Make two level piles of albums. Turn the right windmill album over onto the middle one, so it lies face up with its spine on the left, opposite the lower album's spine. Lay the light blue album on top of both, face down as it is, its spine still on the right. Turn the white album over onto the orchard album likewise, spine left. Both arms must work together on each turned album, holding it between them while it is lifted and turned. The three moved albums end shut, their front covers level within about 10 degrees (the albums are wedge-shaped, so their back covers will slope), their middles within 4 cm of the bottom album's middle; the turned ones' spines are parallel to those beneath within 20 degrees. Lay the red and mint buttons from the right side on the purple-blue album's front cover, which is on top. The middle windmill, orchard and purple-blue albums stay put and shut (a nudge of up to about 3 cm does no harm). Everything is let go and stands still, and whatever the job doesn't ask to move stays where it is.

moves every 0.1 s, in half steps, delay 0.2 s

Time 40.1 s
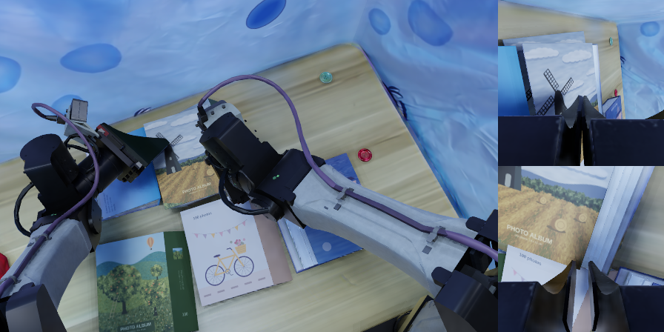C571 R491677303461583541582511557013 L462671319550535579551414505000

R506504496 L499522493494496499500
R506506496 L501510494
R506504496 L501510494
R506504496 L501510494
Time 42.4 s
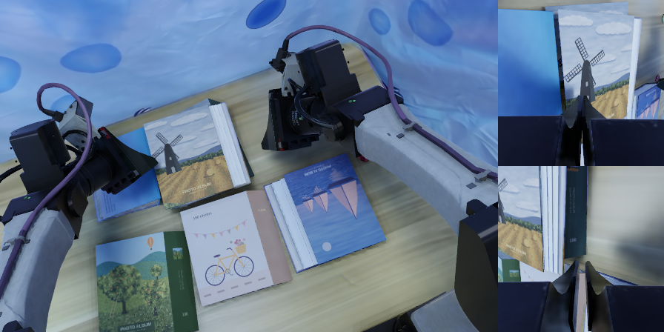C571 R506674322436573525577557530007 L456674307537569562578441519000

R462526530487500552494 L474446511515506519500
R468496519499496538500 L480434526521504511500
R471482517506496528500 L484428532525502508500
R479484514508496520500 L486426536524502506500
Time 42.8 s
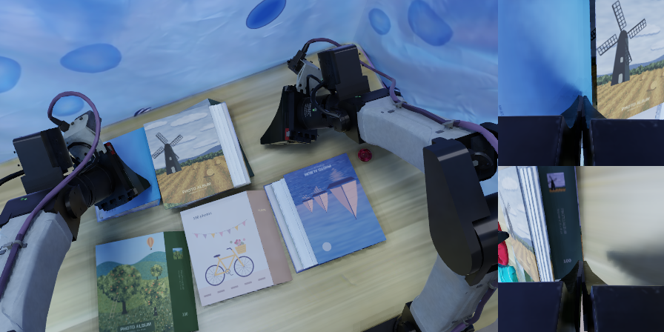C571 R503682326422560519563576517000 L453678301531578555585452520000

R485490512508498515500 L486426536525502504500
R487494512507498513500 L490434533523502503500
R488496510505498512500 L496452525517502502500
R492500507504498509500 L499476515510502498500
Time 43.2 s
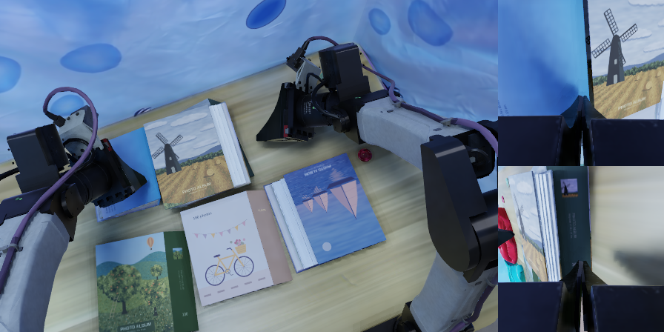C571 R502680327420557519560578519000 L452673303530576558587453517000

R495502506504500506500 L499492511505502498500
R497500505504500505500 L501500507
R497498505 L499502506
R498498504 L497502505
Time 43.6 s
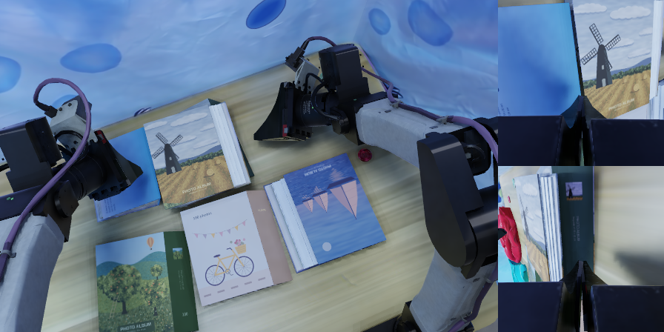C571 R501680327418553519556580519000 L452669305529573562587453514000

L498504504
L497506501
L497506501
L498506499
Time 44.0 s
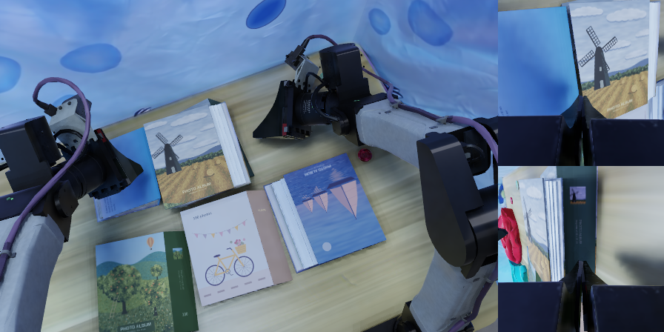C571 R501680328417552520555580521000 L452668306530572563587452513000

L500506500
L500506500
L500506500
L500506500
L501508498
L501508498
L501508498
L501508498
L501506498
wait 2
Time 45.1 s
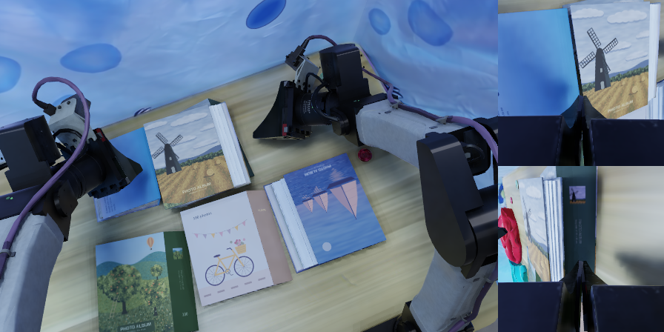C571 R501680328417552520556580521000 L452668306530572563587452513000

hold
R500512500 L503512495498500504500
R498520499499500502500 L506522492496500507500
R495534497 L508536488495500509500
R491538500 L510552485495498509500
R483530503 L512560481494498508500
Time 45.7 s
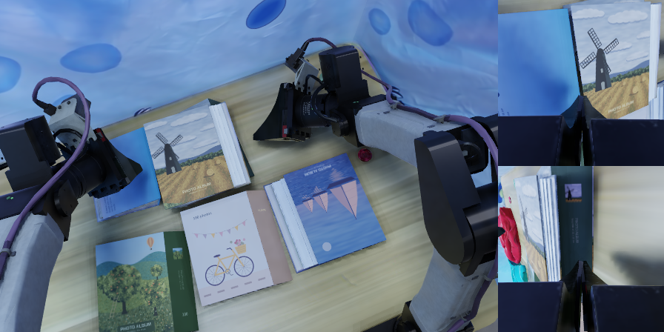C571 R501683327417553519556581519000 L451669307529572563587453513000

R477520506507500504500 L514560485495500506500
R472508506507500504500 L511546492497500505500
R470504502507500504500 L512536495
R472500502507500504500 L514528494
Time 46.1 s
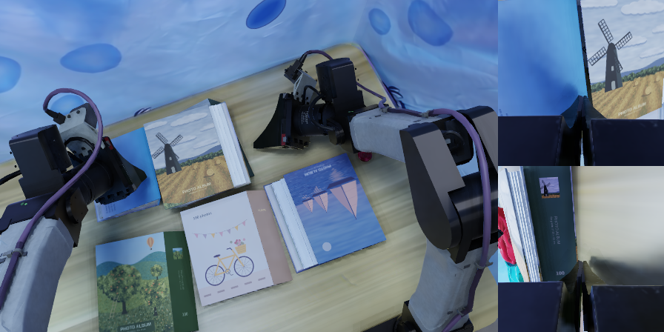C571 R500689326417553518556581518000 L452675305528573562588455514000

R476498503506502501500 L519522494
R481498506506502501500 L522522496497498501500
R485496508506502501500 L524520497
R489496508506502501500 L527522500497498487500
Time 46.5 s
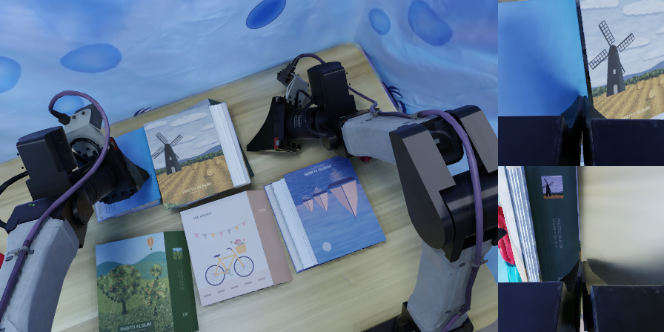C571 R497690325417552518555581518000 L454676306528572563589456512000

R492496507 L530524502499498479500
R492498507 L533522506503498468500
R490496506 L538514506507500459500
R493496505 L541508507509500455500
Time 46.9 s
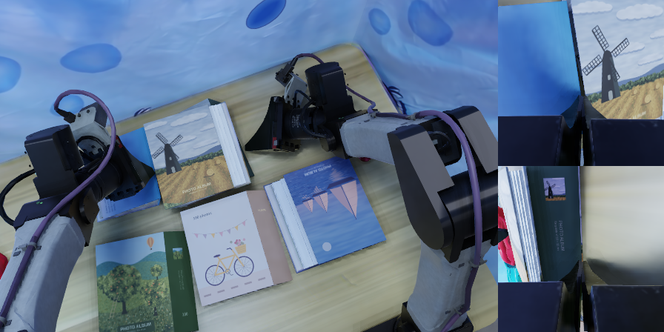C571 R496690325417552519555581519000 L456678308531570565586451512000

R495498504 L544506507508502454500
R498498504 L545506505506502462500
L543506504503504468500
L541506499500504478500
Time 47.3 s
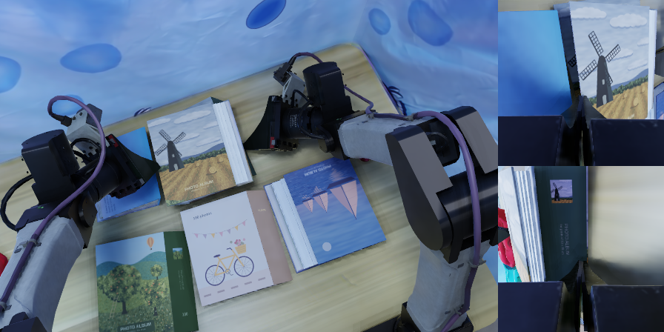C571 R495689325417552520555581520000 L457677311539561569577438510000

L539506495497504483500
L534508490496504487500
L535510489497506489500
L533510488497506489500
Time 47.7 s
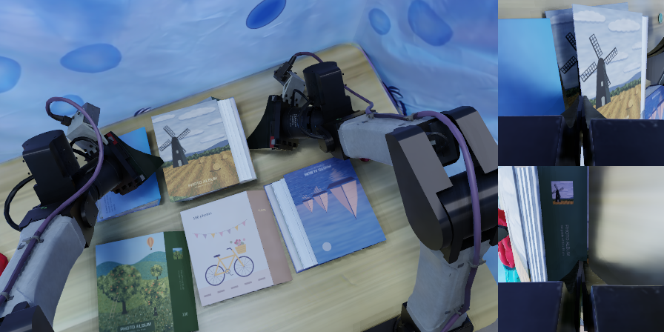C571 R495689326417552520555581520000 L459677313543556571573432510000

L533510488496506491500
L531512487496506491500
L530514486495506493500
L528514485495506493500
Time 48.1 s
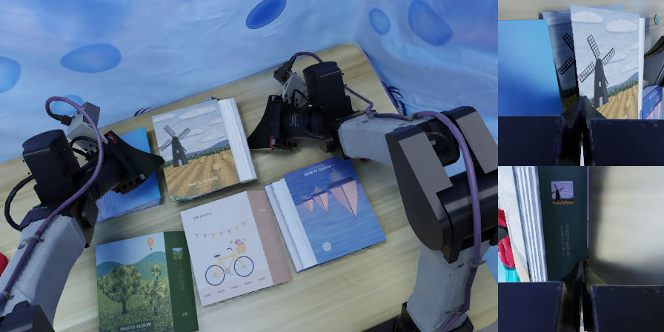C571 R495689326417552520555581520000 L459676313544555571572431509000

L525514486494504495500
L521514486493504496500
L521516486493504496500
L521516486493504496500
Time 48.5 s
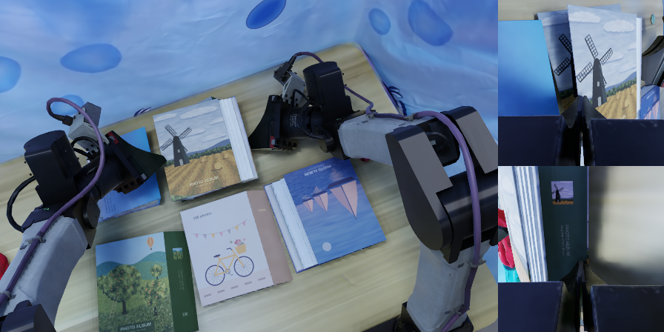C571 R495689326417552520555581520000 L460676313545553572571430508000

R525496508 L505504485493504496514
R550492517499500502500 L490494484492502498505
R568456512503498495514 L472488479492500498505
R583420509508496488505 L452484475490496502500
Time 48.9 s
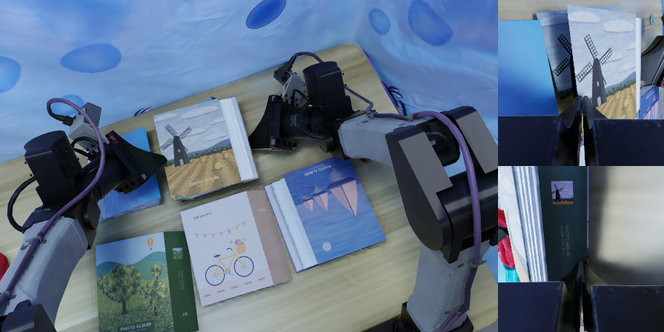C571 R497689326417552520555581520000 L461675313546553572570429507007

R550372490523494473505 L428476470491492504512
R519340476535496457500 L408466469495490506511
R459372470536498442507 L394454471499486511518
R414424465528498431505 L389444475504486513513
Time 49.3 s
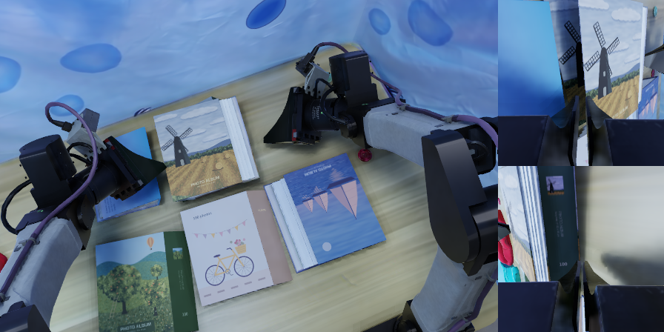C571 R506678327423559524563574523003 L457678308547556568568428513013

R392484456521504432505 L387448471504484518521
R398516453518510435500 L381454469503482520514
R407522457519516445500 L386462473505484521519
R407510466525518455500 L389468479509484522512
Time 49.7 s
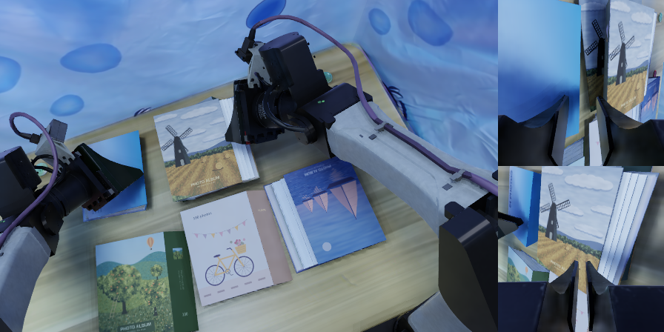C571 R484667317438573529577548542010 L445676303543558569567428518038

R402494468531518466500 L400482485510486521515
R395482469534518473500 L407498489508486520508
R400502485531518475500 L425502493507490517508
R408526500528518476500 L437506495505492516500
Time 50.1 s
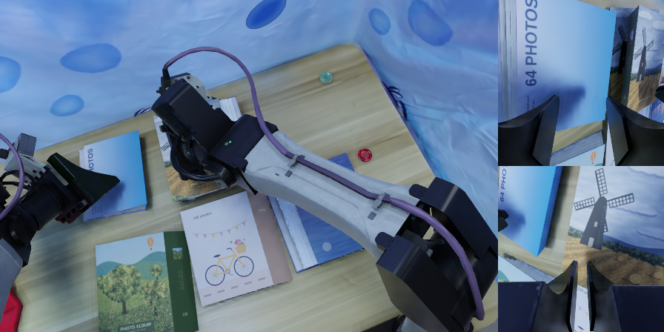C571 R463670307452579538584528547010 L434677300537559572569431522056

R444540517521518477500 L450506497504492513500
R477538524514518480500 L456500498504494513500
R504512527511516488500 L458498499503494513500
R509488527510514494500 L459498497502492510500
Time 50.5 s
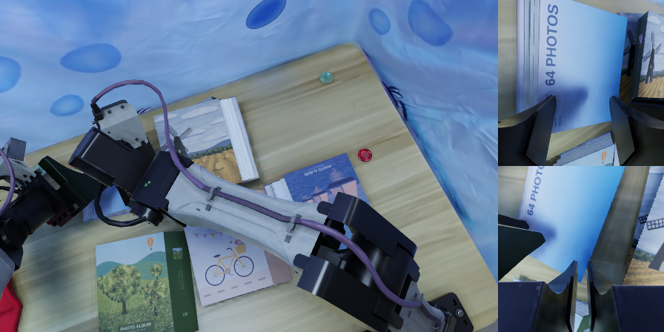C571 R448678303461579546586515548010 L431678300535559573570432521059

R507478522508510497500 L460498495502492510500
R507478522505508498500 L460498495502492510500
R506482519505508498500 L463498497502494510500
R507484517504506497500 L475496501502496510500
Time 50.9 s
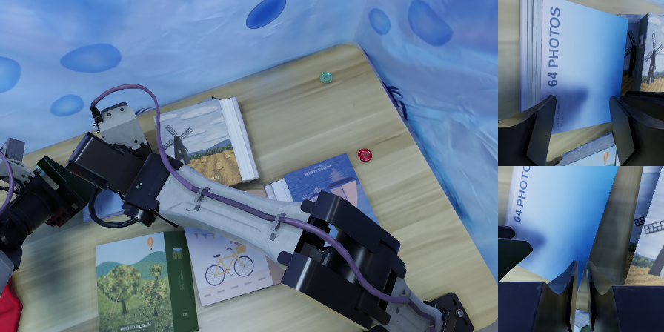C571 R448678304463579549588512546010 L429678300534559574570432522059

R504488513504506497500 L487496504501498507500
R505494507 L493494505
R507502504 L495492504
R505506503 L497492505
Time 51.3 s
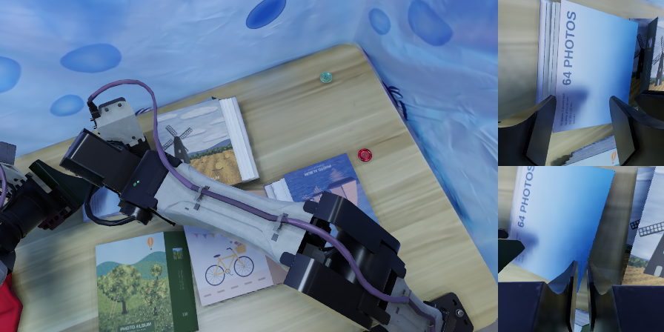C571 R448675306465578552589511544010 L427679299530560574572435523059

R502504501 L497490505
L500492504
L501494503
R499496502 L502496501
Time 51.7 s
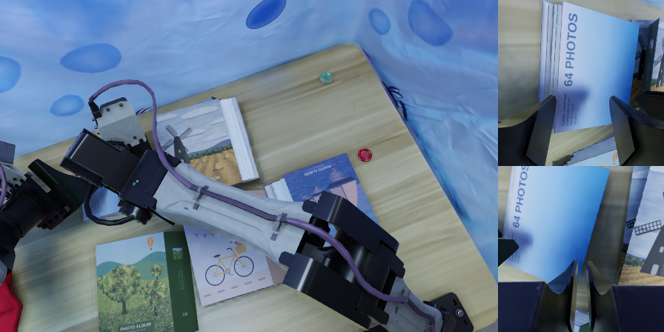C571 R449676306467579552590510543010 L426679299530560574573435523059

R499496502 L502496501
R499496502 L502496501
R497496501
R497496501 L502496501
R499496502
R499496502
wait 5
R492498494499494502500 L496498500501502498500
R486498488499488502500 L488496501500506500500
R474498476498478499500 L476496499500512500500
R463498463498468499500 L469502491497516496500
R461498462498468499500 L475518483495516493500
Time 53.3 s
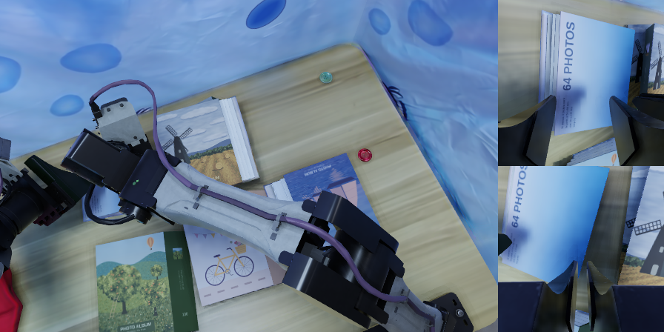C571 R449676306466579551589510544010 L424676301529559575574437521059

R469508464497470496500 L492534476490514488500
R479516467496476495500 L511538474488512487500
R486518475496482495500 L518532478490510488500
R490518479496486495500 L515528483492508489500
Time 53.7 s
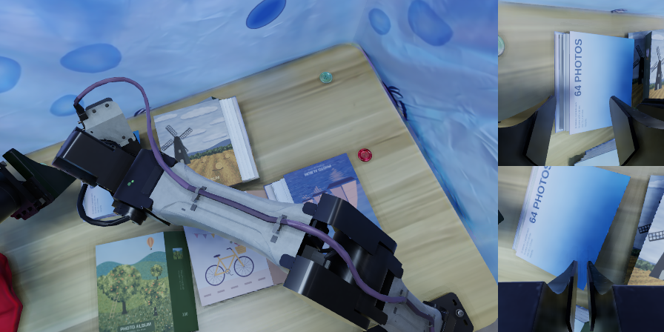C571 R445674304460578548585511552010 L418674302531559575577438517059

R491516482497488496500 L514526487495506488500
R493516483497490496500 L511524488495504488500
R493516483497490496500 L511526488495504488500
R493514483497492496500 L508524488496502491500
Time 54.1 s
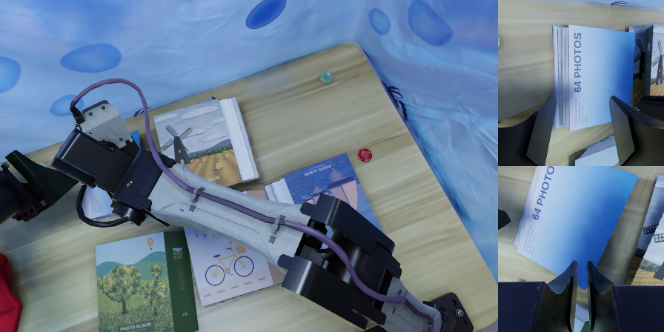C571 R445674303459579546583511555010 L419674301533559573577438516059

R494510486499494497500 L505514491496502494500
R497502492 L503504495
L504502497
R501496503
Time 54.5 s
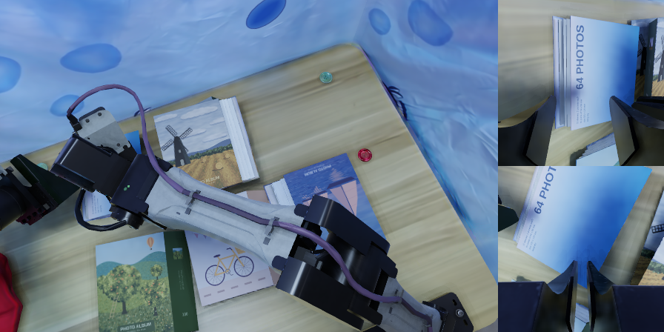C571 R444676301459580544581510558010 L420677299537559572574435516059

R503496504
R503496504
R501498503
R501498503
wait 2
R498510499 L497508501
R495522497 L496518503
R499534493 L498524504
R504546493 L499524506
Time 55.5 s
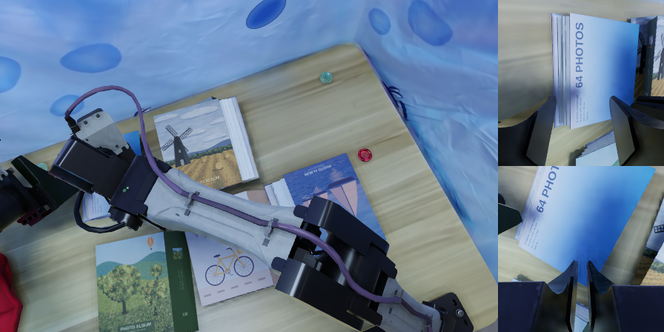C571 R443676301459580544581510558010 L420678299537560571574434516059

R515556488 L498516508
R527558482 L498512508504500505500
R527540487 L499510506
R537540490 L502510505
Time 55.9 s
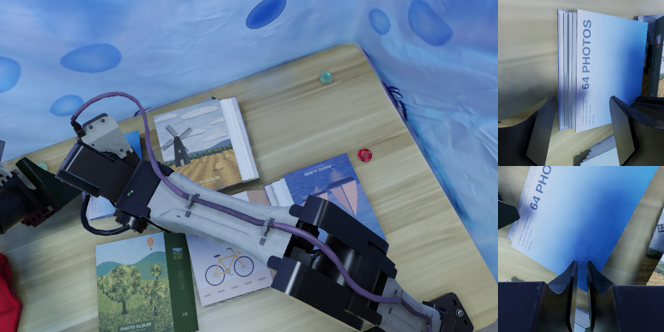C571 R444680300457579544581511558010 L420681300538560571573434517059

R546540490495500493500 L503510504
R554540491494500490500 L504510502
R553540489493500487500 L504510502
R553540489492500485500 L504510500
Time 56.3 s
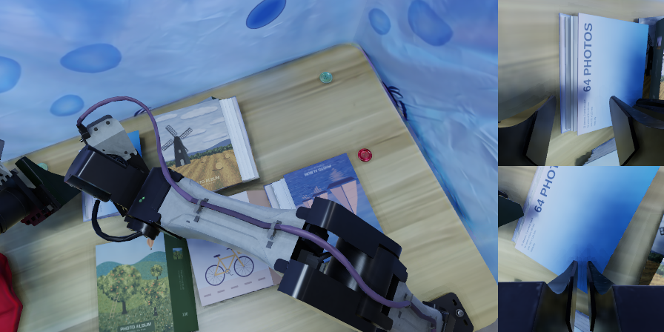C571 R444680300453575546580514559010 L419681300537560571574435516059

R552540491491500482500 L505510498
R553540489492500480500 L504508497
R553540489492500480500
R553540489492502480500
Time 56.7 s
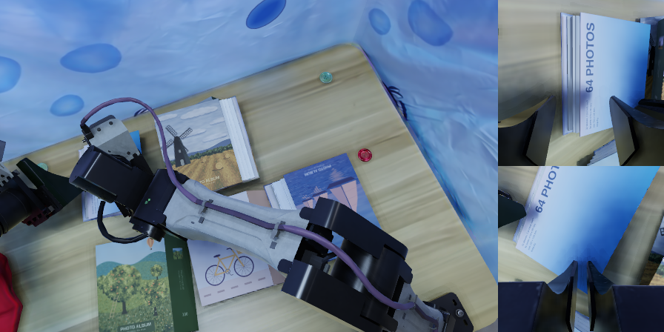C571 R444680300452574546579515559010 L420682300537559572574435516059

R551540488492502480500
R548540489492500480500
R546538490493500483500
R542538488493500483500
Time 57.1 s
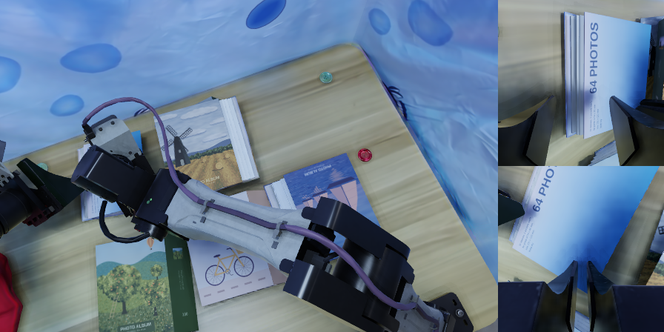C571 R445680300452575546580515559010 L419682300537559572574435516059

R536536487493500483500
R529534488494500486500
R525532486494500486500
R521528486495500488500
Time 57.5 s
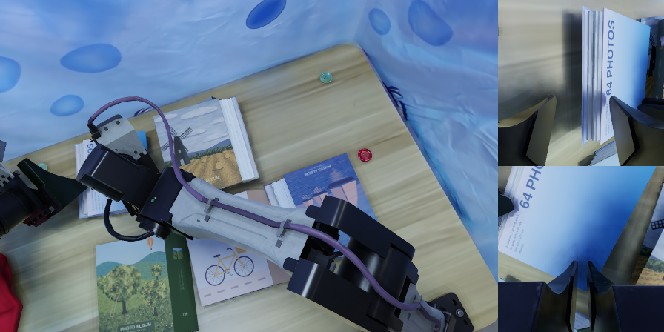C571 R448681301454576546580513558010 L420682300537559572574435516059

R521530486495500488500
R521528486495500488500 L505498503502498492493
R520528488495500488500 L513496505505496485493
R520528488495500488500 L520496510511496470489
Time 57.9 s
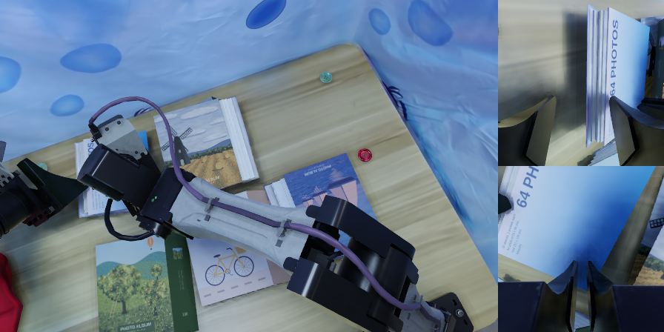C571 R448681301454576546580513558010 L420682300537559572574434516058

R521530486495500488500 L523496512515494458493
R521528486495500488500 L527496514517496448489
R520528488494500490500 L525496513518496442492
R520528488494500490500 L523492512517496448486
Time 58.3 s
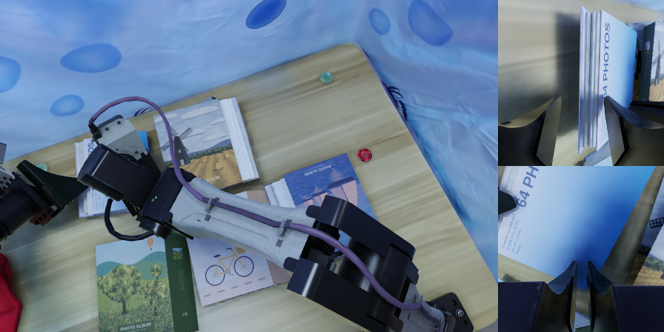C571 R448681301454576546580513558010 L423682302543549576562423515045

R520528488494500490500 L523490512516494456490
R520530488495500488500 L518484509513496471485
R520530488495500488500 L512482508510498480490
R520530488495500488500 L507482508508502488471
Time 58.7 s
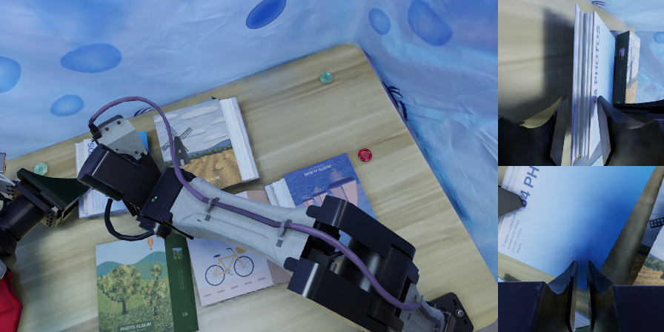C571 R448681301454576546580513559010 L426681303548533581541410512029

R520530488494500490500 L506486505505502494476
R503498490496500491500 L502492505503502499480
R491468491496500491500 L503492504503502499480
R497430492496500491500 L498474504503502499480
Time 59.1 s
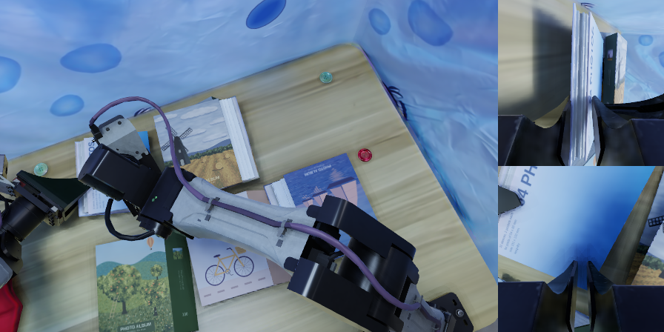C571 R448681301455577546580512558010 L426679303550529582537408511020

R489392499 L495456502
R506370510502500510500 L493418501
R526358515506500514500 L489380499
R560362528507500517500 L495346502
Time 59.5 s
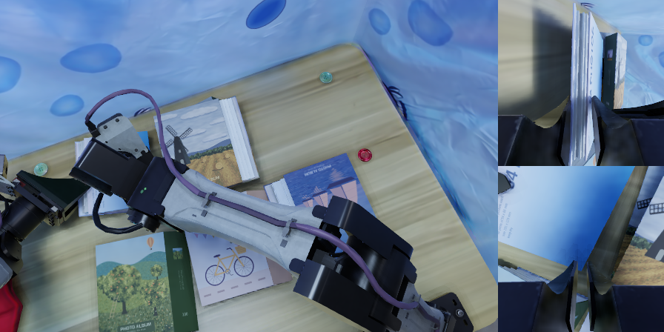C571 R453677299464584541581506558010 L426679303550529582536408511020

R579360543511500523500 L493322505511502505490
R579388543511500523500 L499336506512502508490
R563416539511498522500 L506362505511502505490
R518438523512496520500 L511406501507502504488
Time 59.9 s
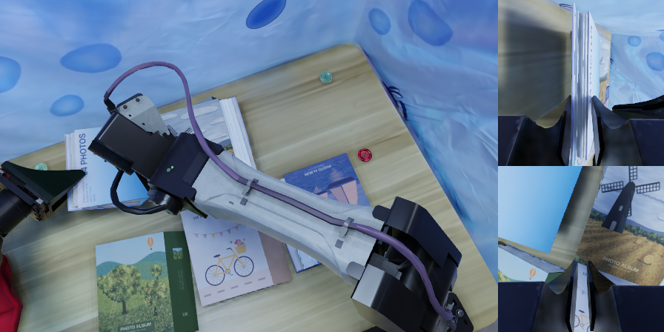C571 R467665301467585540582506556010 L426666303550530581535407513016

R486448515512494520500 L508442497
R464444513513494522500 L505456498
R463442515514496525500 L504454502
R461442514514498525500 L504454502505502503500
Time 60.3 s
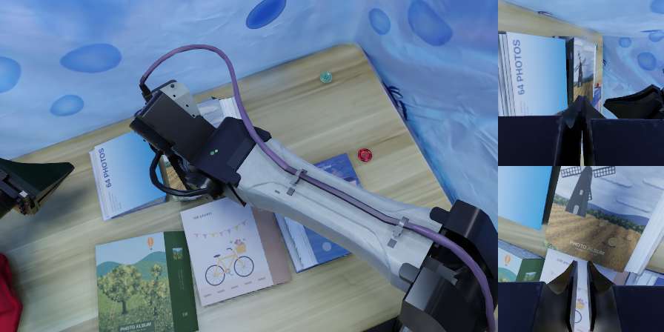C571 R477663304468586539583505556010 L426657303550530582536407512000

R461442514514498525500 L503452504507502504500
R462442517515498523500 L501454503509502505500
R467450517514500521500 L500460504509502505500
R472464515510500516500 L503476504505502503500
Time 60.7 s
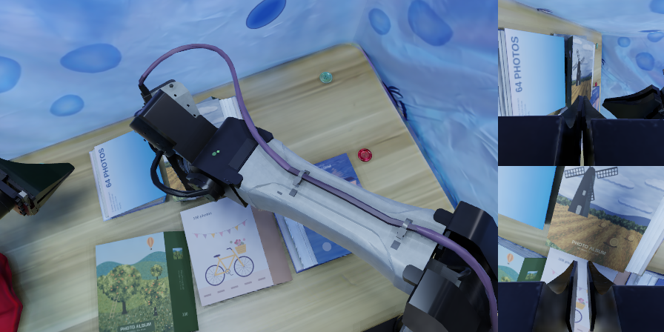C571 R476660304465584540582507557010 L426654303550530582536407512000

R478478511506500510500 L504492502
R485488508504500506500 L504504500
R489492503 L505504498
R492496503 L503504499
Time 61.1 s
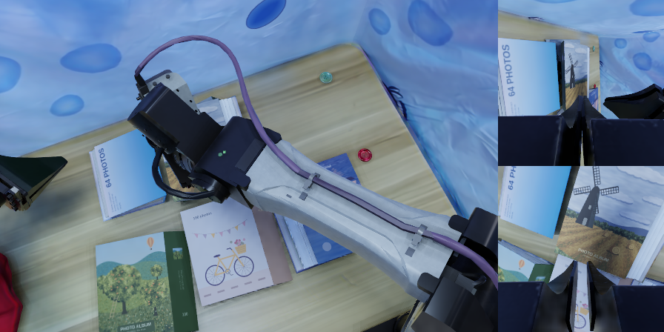C571 R473657305460581543581510557010 L426651304549528582538408509000

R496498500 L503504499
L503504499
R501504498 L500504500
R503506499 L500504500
